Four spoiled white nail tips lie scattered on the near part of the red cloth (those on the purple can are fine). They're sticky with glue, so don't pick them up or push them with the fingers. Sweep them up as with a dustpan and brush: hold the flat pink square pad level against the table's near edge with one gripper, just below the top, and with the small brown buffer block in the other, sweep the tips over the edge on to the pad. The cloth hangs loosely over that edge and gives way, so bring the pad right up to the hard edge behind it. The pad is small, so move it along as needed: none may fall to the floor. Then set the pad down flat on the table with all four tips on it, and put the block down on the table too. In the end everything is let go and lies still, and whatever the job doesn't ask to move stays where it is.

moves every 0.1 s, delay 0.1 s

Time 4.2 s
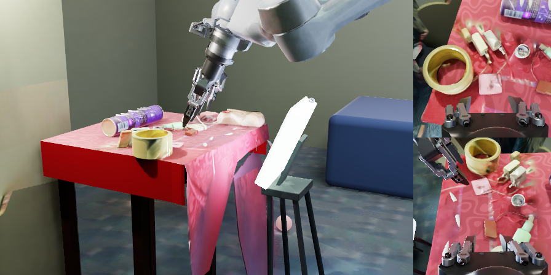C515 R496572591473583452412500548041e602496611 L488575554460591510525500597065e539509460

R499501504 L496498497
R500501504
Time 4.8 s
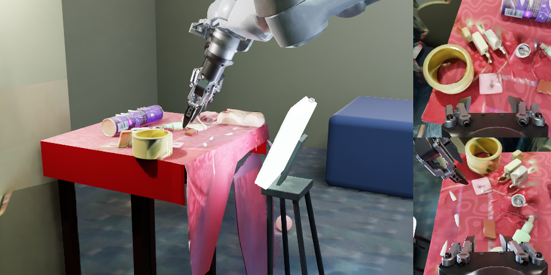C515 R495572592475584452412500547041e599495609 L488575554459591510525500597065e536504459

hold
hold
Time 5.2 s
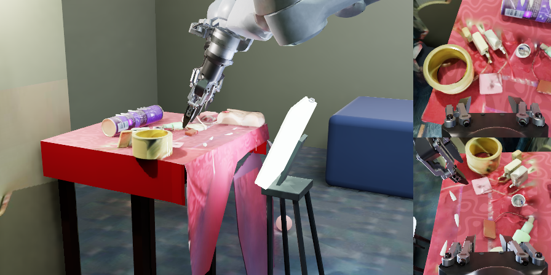C515 R495572592475584452412500547041e599495609 L488575554459591510524500597065e536503459

R499502499 L499502501
R498504498 L498504501
R498506497 L498505501
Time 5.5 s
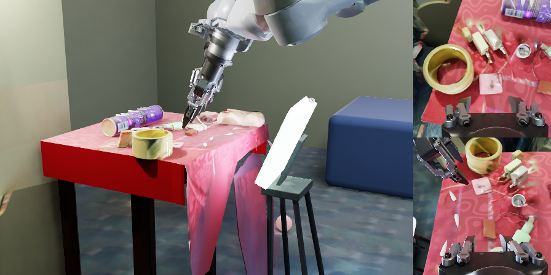C515 R495572591475584452412500547041e598495608 L487575554460591510524500597065e536503459

R498506498 L499506502500499501500e494488502
R498507498500501500500 L499506503e493486503
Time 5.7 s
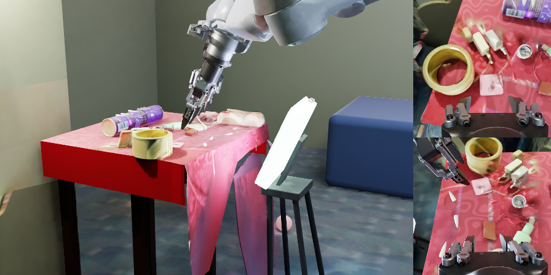C515 R494573591475584452411500547041e598495607 L487576554459591510524499597065e536503459

R498508497 L496505500
R498509497e498498499 L496505500
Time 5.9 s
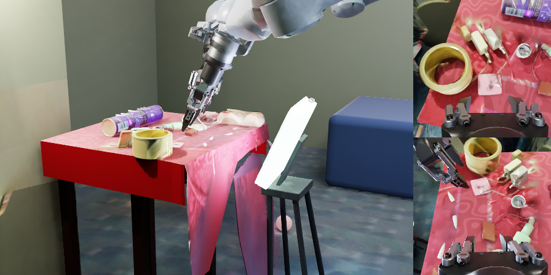C515 R493574590475584452412500547041e597495607 L487578554459591510523500597065e534500460

R498509497e498497499 L498506501500499500500
R499508500501501500500 L498505503e497493504
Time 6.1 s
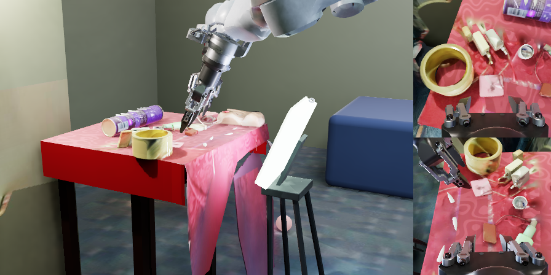C515 R493576589475584452412501547041e597495606 L486578554459591510523500597065e534500460

R498506499 L499506502e496492504
R498506497 L497505501
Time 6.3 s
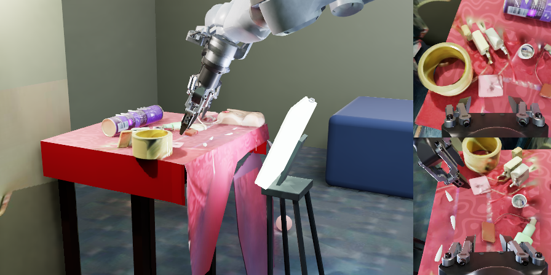C515 R493577589474584453412500548041e596494605 L486580555459591510522500598065e534499461

R498507496500501500500 L498505502500499500500
R498508496 L499505503
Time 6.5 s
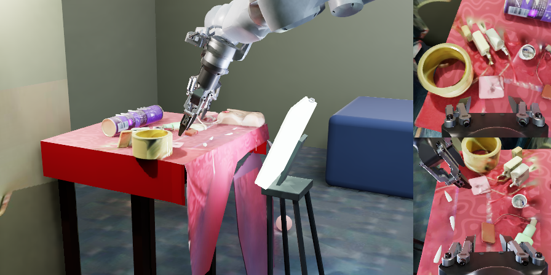C515 R492578589474584453412500548041e596494605 L485581555459591509522500598065e533498461

R499509496499501499500 L499506503
R498508496 L499507502e497494505
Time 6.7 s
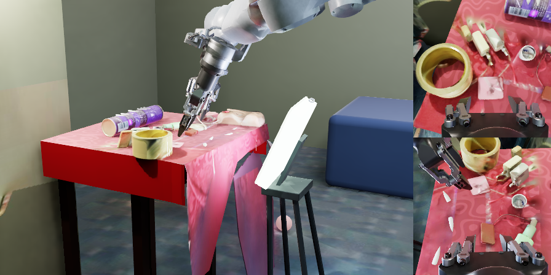C515 R491579588474584453412500548041e595495604 L484581555459591509521499598065e533498462

R498507498500502500500e497498496 L499507501499499500500e497493505
R498506499e499498499 L497505501
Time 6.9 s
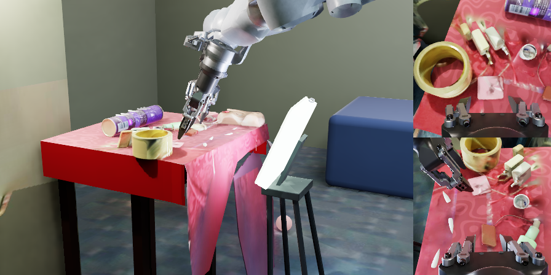C515 R491581587474584452413500549041e594495602 L484583555459591509521499598065e533497463

R499507499 L498505503
R497506497 L498505502500499500500
